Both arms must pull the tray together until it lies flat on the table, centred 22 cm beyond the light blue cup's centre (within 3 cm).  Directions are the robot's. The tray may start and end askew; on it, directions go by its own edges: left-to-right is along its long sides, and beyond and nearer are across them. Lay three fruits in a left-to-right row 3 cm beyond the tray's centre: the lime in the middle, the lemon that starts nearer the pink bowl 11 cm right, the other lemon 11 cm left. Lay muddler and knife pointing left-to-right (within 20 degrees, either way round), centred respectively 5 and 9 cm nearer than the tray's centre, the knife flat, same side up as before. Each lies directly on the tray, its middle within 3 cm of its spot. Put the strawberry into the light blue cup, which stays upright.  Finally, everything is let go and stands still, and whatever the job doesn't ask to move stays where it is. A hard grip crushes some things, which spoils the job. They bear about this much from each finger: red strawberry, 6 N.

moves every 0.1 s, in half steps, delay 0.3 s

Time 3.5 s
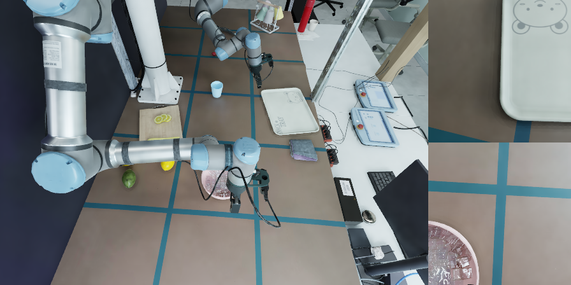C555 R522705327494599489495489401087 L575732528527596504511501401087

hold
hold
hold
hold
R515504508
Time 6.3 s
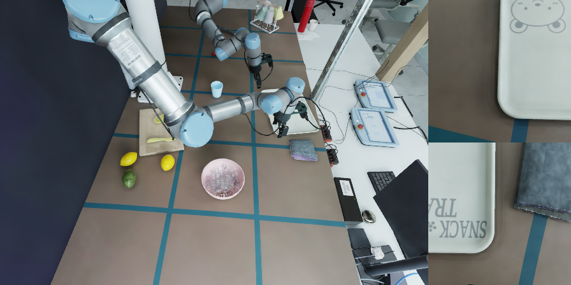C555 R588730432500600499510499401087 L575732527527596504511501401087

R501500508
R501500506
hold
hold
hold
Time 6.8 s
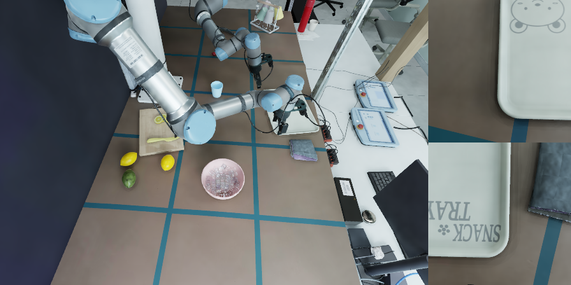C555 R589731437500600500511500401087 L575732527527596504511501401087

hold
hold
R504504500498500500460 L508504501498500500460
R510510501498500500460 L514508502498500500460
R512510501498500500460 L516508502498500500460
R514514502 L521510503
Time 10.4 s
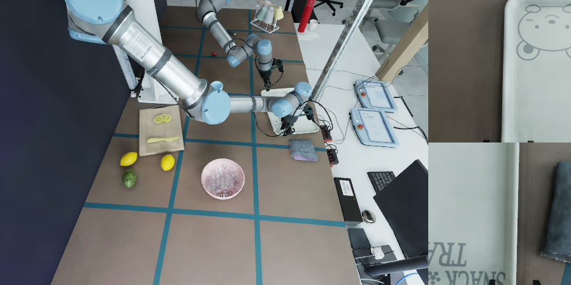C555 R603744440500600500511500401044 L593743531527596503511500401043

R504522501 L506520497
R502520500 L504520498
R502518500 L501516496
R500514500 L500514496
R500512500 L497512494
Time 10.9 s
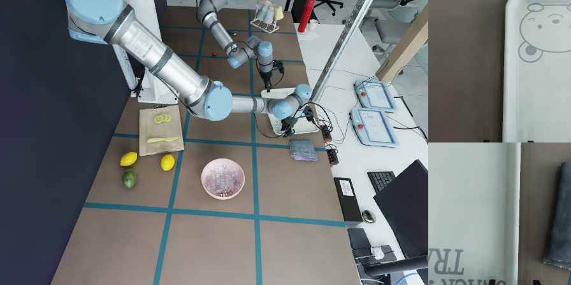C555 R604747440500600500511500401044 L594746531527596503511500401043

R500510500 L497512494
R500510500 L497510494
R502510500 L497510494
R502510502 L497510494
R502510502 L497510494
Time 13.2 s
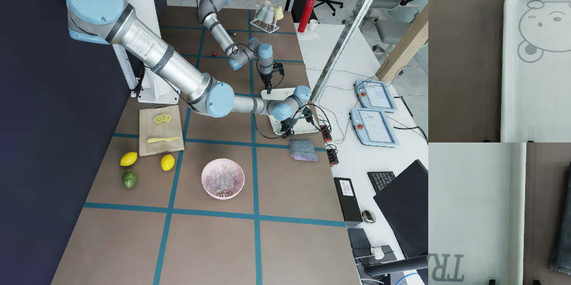C555 R605750441500600500511500401037 L595749531527596503511500401039

R501498496500500500484 L498500498500500500486
R501498496500500500484 L498500498500500500486
L498500498500500500486
hold
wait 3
R494498503 L496500502
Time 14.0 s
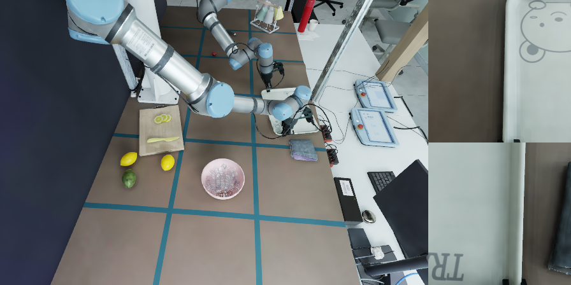C555 R605749441500600500511500401015 L595748531527596503511500401014

R489496505 L493498507
R479496511500502500490 L485498512
R472498518 L480498517500502500490
R464502521500504500490 L474498521
R459504523 L473500526500504500490
R455504526 L471500526
R455502526500504500490 L469500526
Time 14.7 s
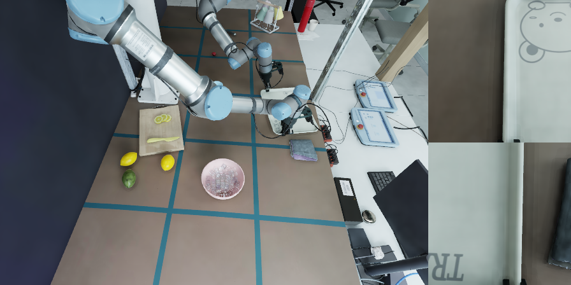C555 R603748441500600500511500401014 L594748532527596503511500401014

R453502526 L469500528500504500490
R453502526 L469500528
R453502526500504500490 L469500528
R461502523 L473500524500504500490
R461504523 L473500524
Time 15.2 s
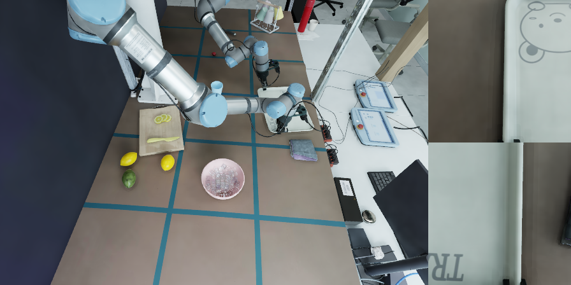C555 R597748444500600500509500400014 L589748535527596502509500400014

R461504523 L473500524
R457504524500504500490 L471500524500504500490
R455504526 L471500526
R453502526 L471500526502504500490
R453502526 L469500526
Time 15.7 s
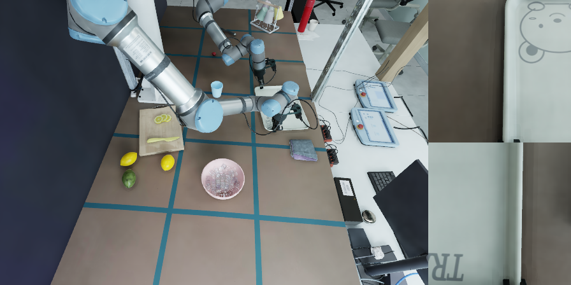C555 R591748448500600500507500400014 L584748539527596501508499400014

R453502526500504500490 L469500526502504500490
R461502523 L475500523
R461502523 L475500523
R461502523 L475500523500504500490
R459502525500504500490 L473500524
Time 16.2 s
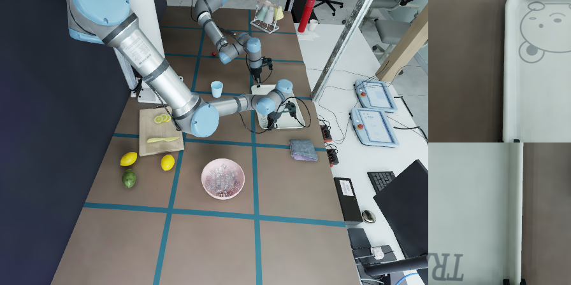C555 R585748451500600500506500400014 L580748542527596501506500400013

R455502526 L471500526
R455504526 L469500526500504500490
R453504526 L469500526
R453504526500504500490 L469500526
R461502523 L474500521500504500490
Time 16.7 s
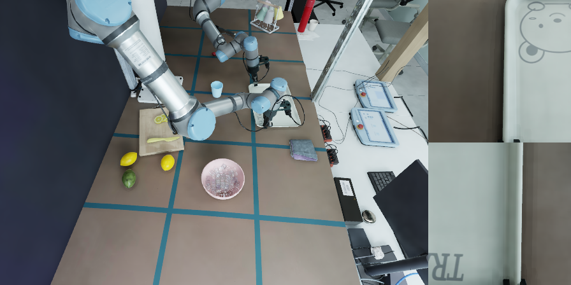C555 R579748454500600500504500400014 L576748545527596501504500400013

R461502523 L474500521
R461502523 L474500521
R457502526498504500490 L471500524500504500490
R455502526 L471500524
R453502528 L469500526
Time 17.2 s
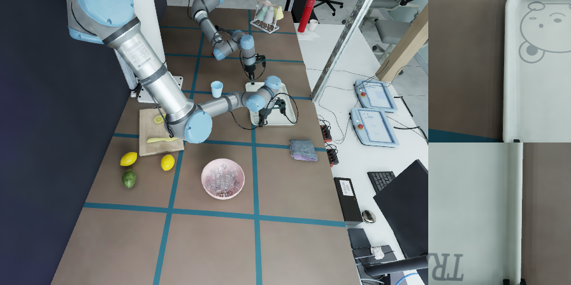C555 R573748457500600500502500400014 L571748549527596500502500400013

R453502526 L469500526500504498490
R453502528500504500490 L469500526
R461502523 L474500521
R461502523 L474500521500504500490
R461502523 L474500521
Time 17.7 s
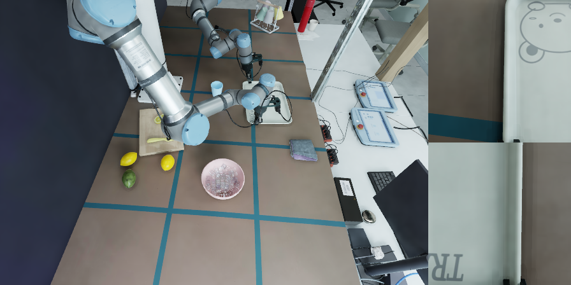C555 R567748461500600500500500400013 L566748552527596500501500400013

R459502525500502500490 L473500524
R455502526 L471500524500504500490
R455502526500504500490 L469500524
R453502528 L469500524500504500490
R453502528 L469500526
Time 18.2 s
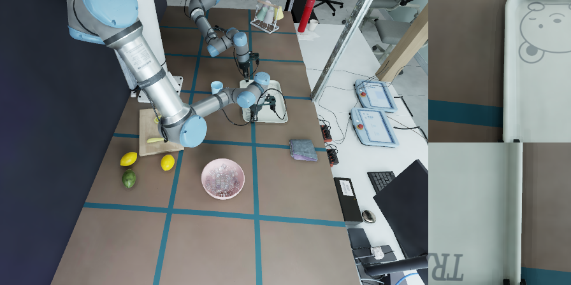C555 R561748464500600500499500400013 L562748555527596499499499400013

R461502523 L474500521
R461502523500504500490 L474498521500504500490
R459502523 L474498521
R457502526 L473498524
R455502526 L471500524502504500490
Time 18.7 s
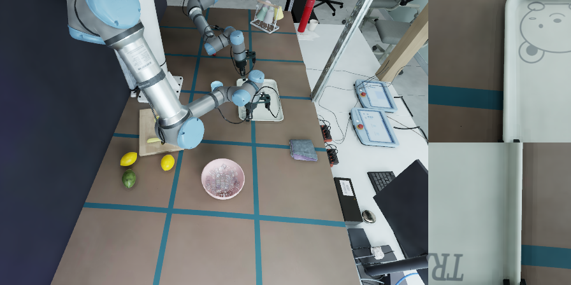C555 R555748467500600500497500400013 L557748559527596499497499400013

R455502526500504500490 L471500524
R453502528 L471500524502504500490
R453502528 L471500524
R461502523 L474500521500504500490
R465502523500502500490 L476500519
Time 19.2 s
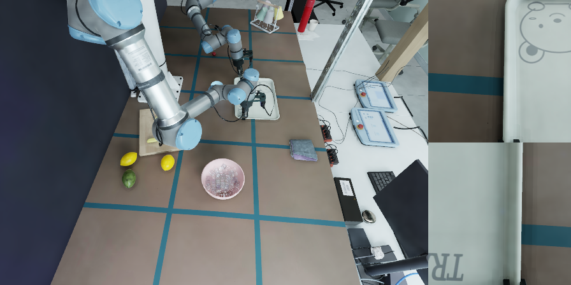C555 R549748471500600500495500400013 L553748562527596498496500400013

R466502520 L480500517
R472502518 L484500514
R477502513 L487498512
R483502510 L491500507
R489504507 L497500504
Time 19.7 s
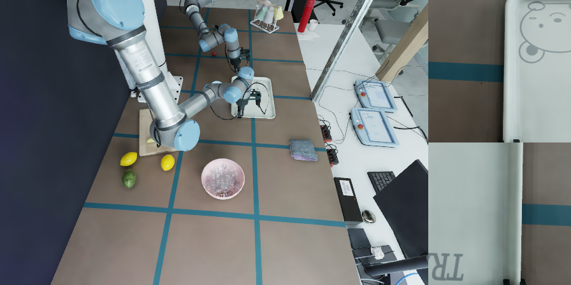C555 R543749474500600500494500400013 L549748565527596498494500400013

R493504505500502500523 L498500502500502500523
R495502505500502500523 L500500502500502500523
R497502504500502500523 L500500502500502500523
R496500502500500500522 L502500500500502500523
R498500502500500500516 L502498500500500500519
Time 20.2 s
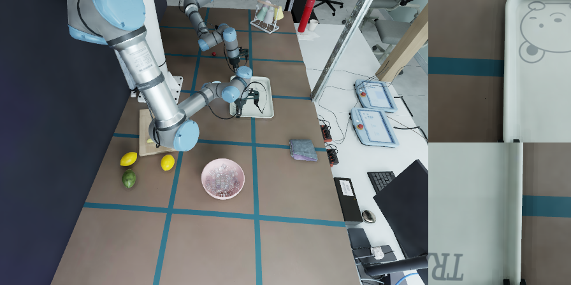C555 R541749475501600500493500400013 L547748566527596498493500400013

hold
R500478500 L502478500
R502456498 L502458500
R476426487 L511430525500504504500
R451402476500498500500 L518406548503510510500
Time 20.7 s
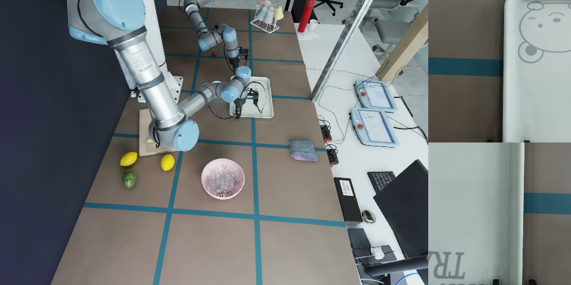C555 R540749475500600500493500400036 L547748566527596498493500400036

R417392462 L530398583506518517500
R389388451500496500500 L540394610509526523500
R370388444 L544394630511530527500
R394416455 L535420604509524521500
R389416453500496500500 L538420610509526523500
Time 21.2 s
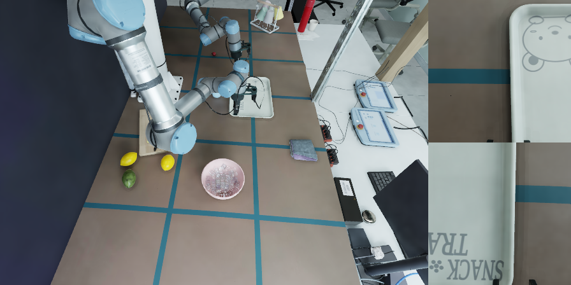C555 R535738473500600500493500400036 L549738571523597498489501401036

R413434462 L529438587506520517500
R428446469 L525448571506516515500
R440458475500496500500 L519460558503512512500
R451464480 L516466548503510510500
R457470481 L515472542503508510500
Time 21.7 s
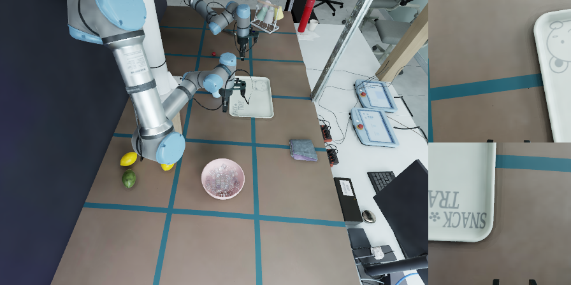C555 R518725466500600500495500400036 L555725587512599500475503403036

R460470483 L515472540503508508500
R462472483 L513474539503508508500
R464474484 L513476537503508508500
R464474484 L512478531503508508514
R464474484 L509482527503506506514
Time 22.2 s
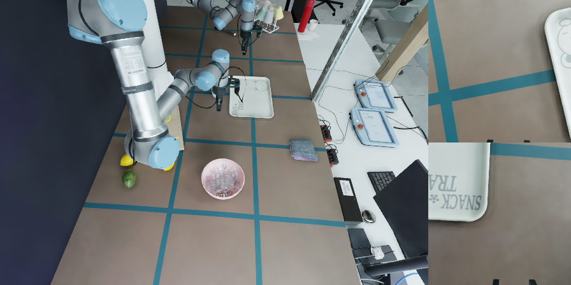C555 R511719463500600500497500400036 L558720594506600502469503405036

R464474484500498500500 L509484523503506506514
R464474484 L508484519502504504514
R466476486 L508486517500504504506
R468478486 L508488515
R472480487 L506488513
